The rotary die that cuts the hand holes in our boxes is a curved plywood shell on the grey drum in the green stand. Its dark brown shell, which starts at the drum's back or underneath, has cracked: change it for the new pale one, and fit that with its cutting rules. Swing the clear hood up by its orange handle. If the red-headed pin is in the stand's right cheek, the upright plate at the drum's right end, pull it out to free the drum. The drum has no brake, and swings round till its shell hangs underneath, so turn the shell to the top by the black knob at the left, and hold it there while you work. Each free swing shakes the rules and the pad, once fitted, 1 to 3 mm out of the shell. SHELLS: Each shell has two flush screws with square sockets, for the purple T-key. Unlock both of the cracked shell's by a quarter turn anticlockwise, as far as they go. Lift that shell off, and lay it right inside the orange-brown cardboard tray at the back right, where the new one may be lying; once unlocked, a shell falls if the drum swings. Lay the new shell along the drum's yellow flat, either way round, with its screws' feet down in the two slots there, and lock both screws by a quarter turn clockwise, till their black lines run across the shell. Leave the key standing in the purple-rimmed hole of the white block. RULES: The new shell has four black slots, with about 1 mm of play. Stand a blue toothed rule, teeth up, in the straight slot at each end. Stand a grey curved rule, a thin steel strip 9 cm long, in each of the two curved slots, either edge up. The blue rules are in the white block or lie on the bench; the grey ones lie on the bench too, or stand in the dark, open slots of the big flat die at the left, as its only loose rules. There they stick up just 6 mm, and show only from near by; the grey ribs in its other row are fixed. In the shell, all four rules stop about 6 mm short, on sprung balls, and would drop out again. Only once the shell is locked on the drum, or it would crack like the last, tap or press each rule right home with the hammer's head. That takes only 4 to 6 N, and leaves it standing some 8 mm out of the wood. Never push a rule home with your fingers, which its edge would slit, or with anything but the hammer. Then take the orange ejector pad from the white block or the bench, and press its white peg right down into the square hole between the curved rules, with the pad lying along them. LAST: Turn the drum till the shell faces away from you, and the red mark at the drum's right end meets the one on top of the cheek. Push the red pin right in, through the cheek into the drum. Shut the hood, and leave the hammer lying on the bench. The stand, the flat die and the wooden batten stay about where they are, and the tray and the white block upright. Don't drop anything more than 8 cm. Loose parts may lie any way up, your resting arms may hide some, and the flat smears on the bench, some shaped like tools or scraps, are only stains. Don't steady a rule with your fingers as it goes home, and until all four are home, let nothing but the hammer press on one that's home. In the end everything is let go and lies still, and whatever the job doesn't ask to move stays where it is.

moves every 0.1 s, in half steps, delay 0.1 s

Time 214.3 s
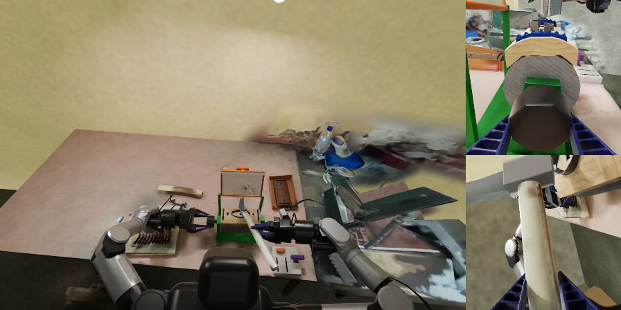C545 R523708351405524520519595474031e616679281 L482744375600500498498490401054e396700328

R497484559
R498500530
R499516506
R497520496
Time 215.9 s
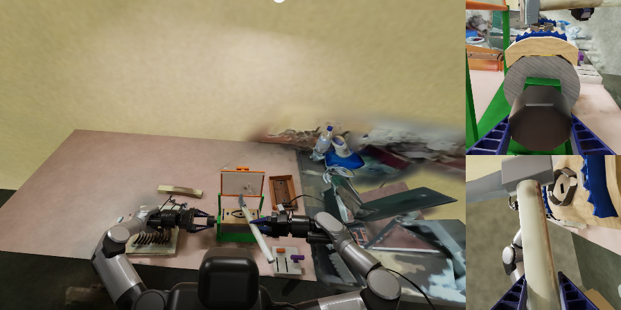C545 R523714358405523520518595477031e614678289 L482744375600500498498490401054e396700328

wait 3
R499466502
R500434504
R527434495
R554452486505500503490
R547472490
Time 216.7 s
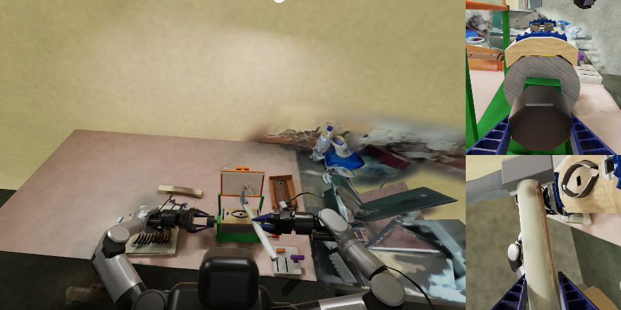C545 R526707357405524520519595475031e615678287 L482744375600500498498490401054e396700328

R547480490
R555484483
R560488487
R535488493
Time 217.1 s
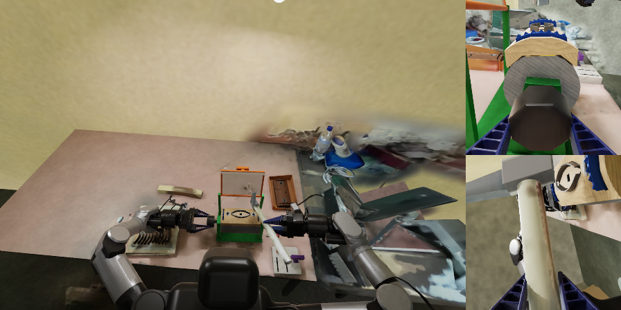C545 R537706354405524520519595475030e616679281 L482744375600500498498490401054e396700328

R513504497
R499516497
R497518496
R498504499
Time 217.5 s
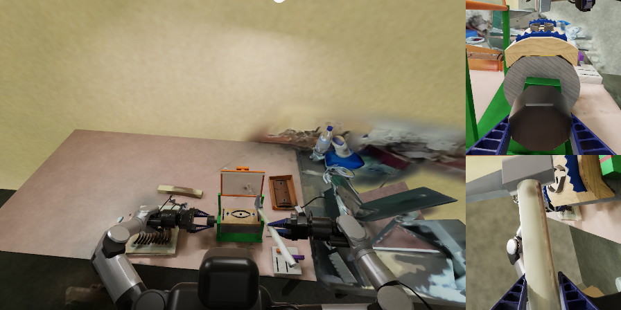C545 R540709353405524521519595475030e616680279 L482744375600500498498490401054e396700328

R498502499
R498502499
R498502499
R498502499
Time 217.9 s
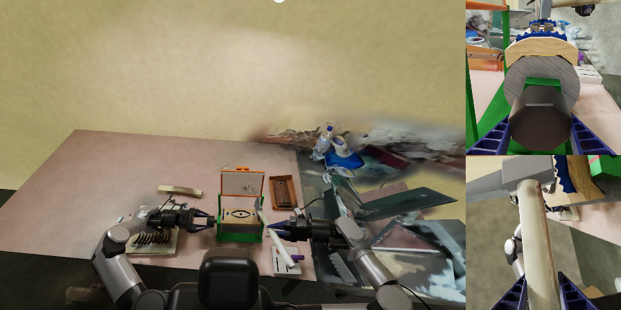C545 R540712352405524521519595475030e616680280 L482744375600500498498490401054e396700328

R498504499
R497502501
R497504501
R500504500
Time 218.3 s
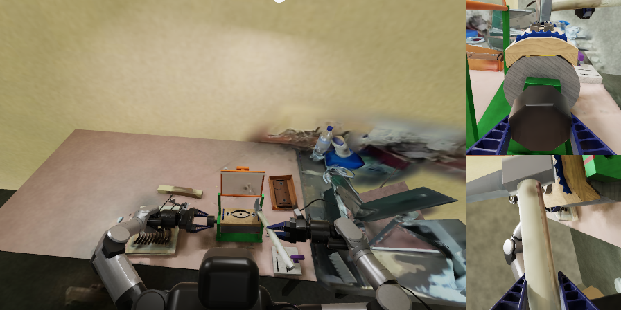C545 R540714352405523521518595476030e616680280 L482744375600500498498490401054e396700328

hold
hold
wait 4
R504480502
R507458504
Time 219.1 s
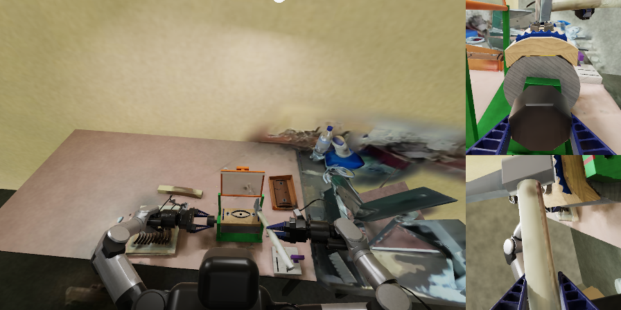C545 R540714352405523520518595476030e616680280 L482744375600500498498490401054e396700328

R508442506
R504432509506498501490
R497448487519494494490
R489466468530490484490
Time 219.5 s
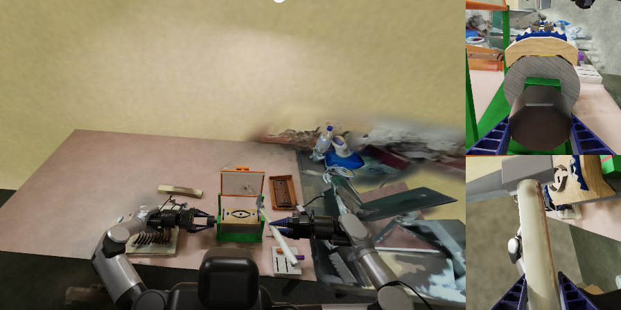C545 R542706353405526520521595476030e616680279 L482744375600500498498490401054e396700328

R479482461534484481490
R474492463531482482490
R473502464529482481490
R472506466529482481490
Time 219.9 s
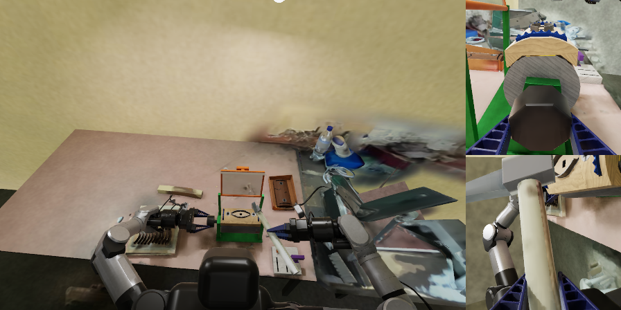C545 R539707345408536516536593498030e617680275 L482744375600500498498490401054e396700328

R470508470529480478490
R470512471527480478490
R466514474527480478490
R463516475527480478490
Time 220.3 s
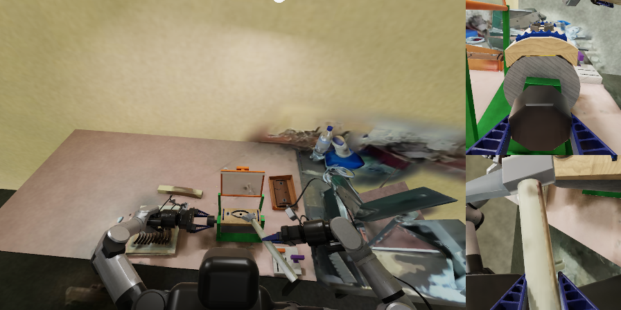C545 R534712340414549512550584519030e616679274 L482744375600500498498490401054e396700328

R461516476525480477490
R460520478525480477490
R458522481526478479490
R457524483525476481490
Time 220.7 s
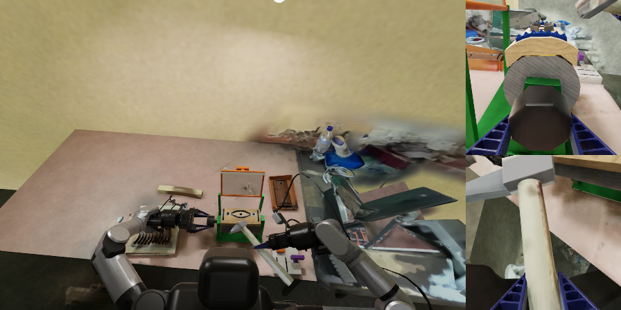C545 R528719335422562510560569539030e616678277 L482744375600500498498490401054e396700328

R457528488525476481490
R455530491527476482490
R455530496527474482490
R454532497526474484490
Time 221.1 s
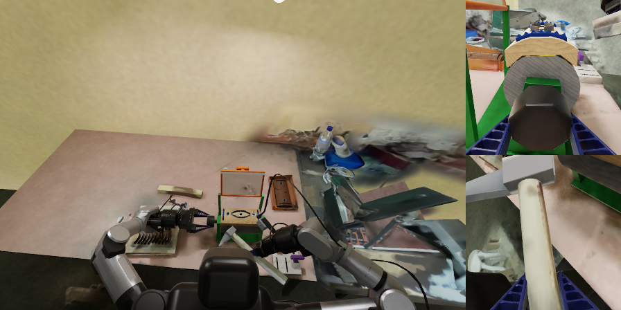C545 R520727334431572509561551560030e614675285 L482744375600500498498490401054e396700328

R454538506526476484490
R455542509526476484490
R455544514525474486490
R456548516525474486490
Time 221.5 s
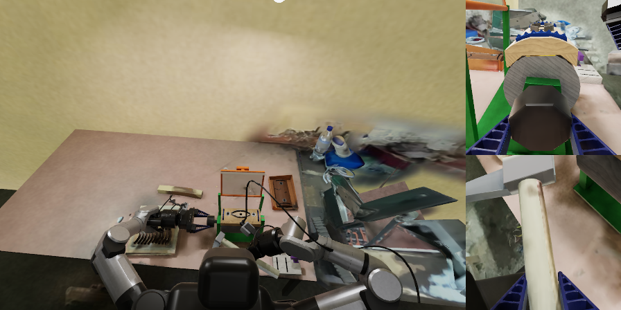C545 R512737336439578512555531578030e609671296 L482744375600500498498490401054e396700328

R471530510515484492490
R474530512513486493490
R471542523521484490490
R473540518517486493490
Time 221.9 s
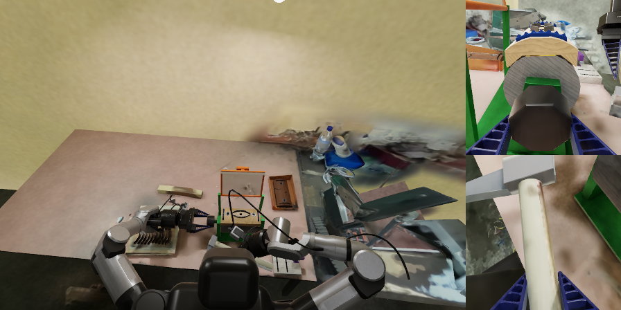C545 R506746340444582515547516587030e602669307 L482744375600500498498490401054e396700328

R480538513513488493490
R485538517511488492490
R486534515508490493490
R488524516506494496490
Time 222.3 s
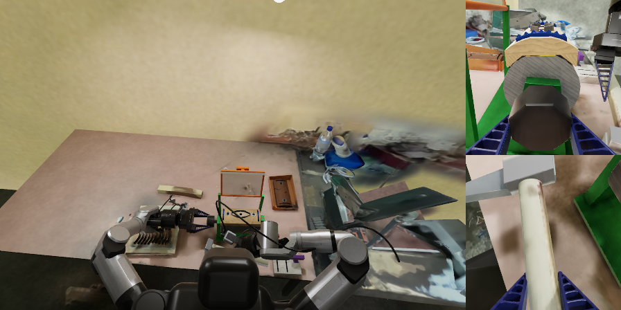C545 R503756343449584517539505592030e596669315 L482744375600500498498490401054e396700328

R489516513505494498490
R490512511505494498490
R492504507
R492502503
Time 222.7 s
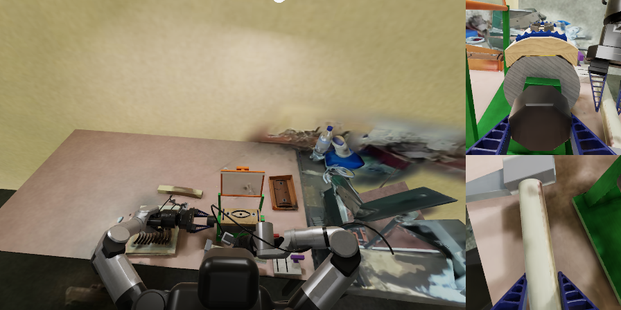C545 R503761345451585518536501593030e592670319 L482744375600500498498490401054e396700328

R494502504
R495504502
R495504502
R493502501
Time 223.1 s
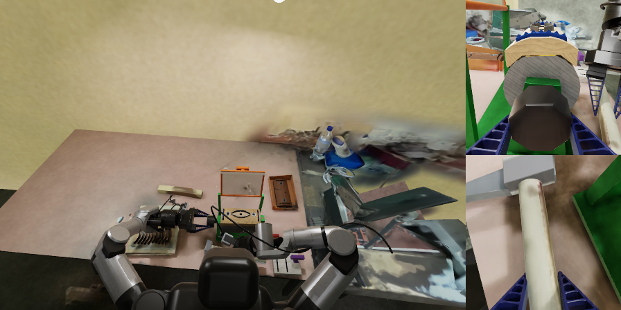C545 R503763345451585518536501593030e592671320 L482744375600500498498490401054e396700328

R494502499
R493500501
R494496499
R493492501
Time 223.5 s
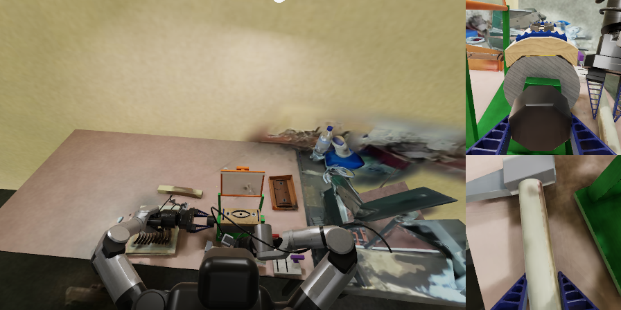C545 R503765345451585518536501593030e592672321 L482744375600500498498490401054e396700328

R493492501
R492492503
R493492501
R495490502
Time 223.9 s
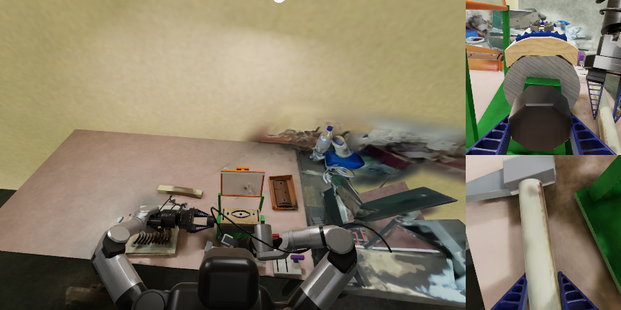C545 R502765345451585518536501593030e591672321 L482744375600500498498490401054e396700328

R495490502
R494490504
R492492503
R492492503
R495490502
R495490502
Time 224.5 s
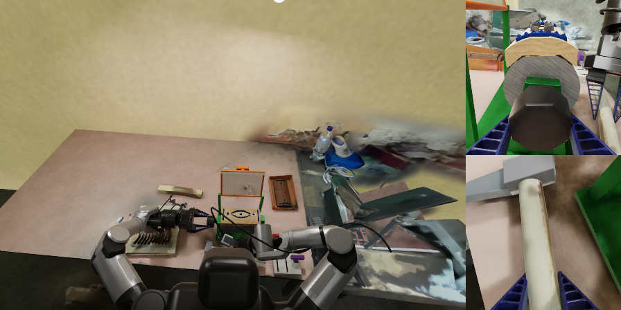C545 R502765345451585518536501593030e591672321 L482744375600500498498490401054e396700328

R495490502
R493490501
R492490503
R489500504496512503490
R486510506489526504490
R489516504492518503490
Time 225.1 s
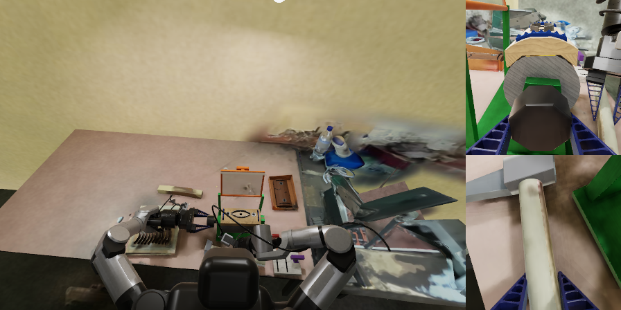C545 R502766345451585519542504591030e591672322 L482744375600500498498490401054e396700328

R491514504497508501490
R493506501499502502516
R495498502502500501517
R496494503502500501513
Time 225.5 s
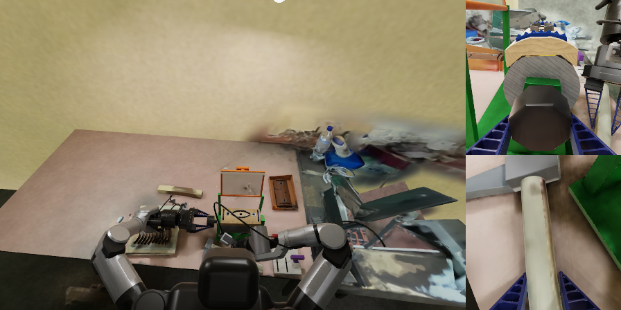C545 R501769346452585520548507588037e589674325 L482744375600500498498490401054e396700328

R498494499
R498494499
R497494501
R497494501
R497474501
R497454501
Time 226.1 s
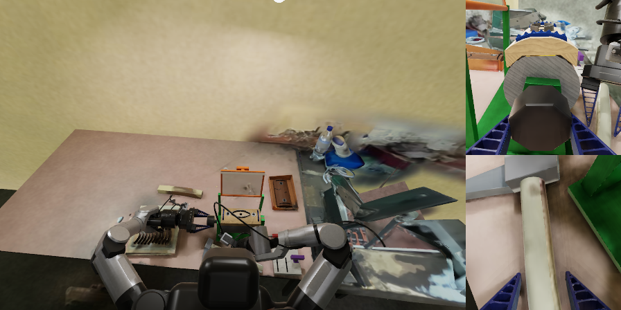C545 R501769345452586519548507588045e589673324 L482744375600500498498490401054e396700328

R493442505
R494442504
R496462504
R496482504
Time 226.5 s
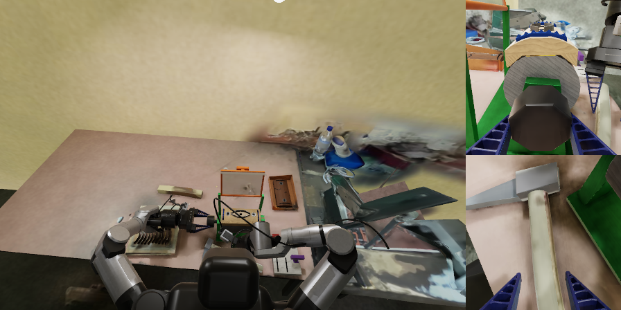C545 R501760345452586519548507587045e590670321 L482744375600500498498490401054e396700328

R496492503
R496492503
R497492501
R496492500
R496494500
R496494500
R496494500
R496492500
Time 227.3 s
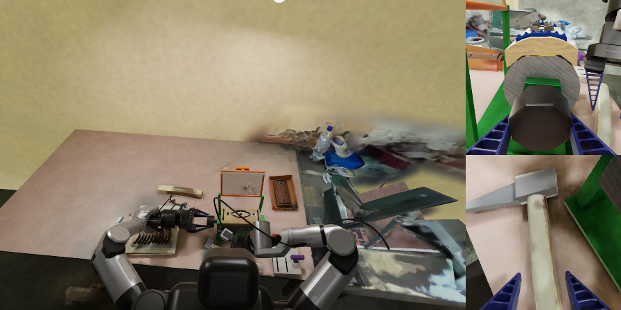C545 R501759346452585520548507587045e590669320 L482744375600500498498490401054e396700328

R496492500
R497494501
R497496501
R497496501
R497496501
R498496499
R498496499
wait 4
